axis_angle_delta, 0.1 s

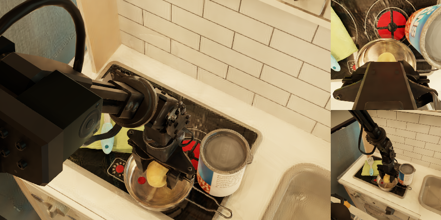R 252 -15 45, 2 0 -100, -4 -100 0, 35. Camera 21 -169 651, 44 28 -85, 54 -84 0

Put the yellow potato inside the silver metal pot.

position: -0.4 -0.1 -1.7; rotation: 0.25 0.58 -0.78 0.9; gripper: 0.0
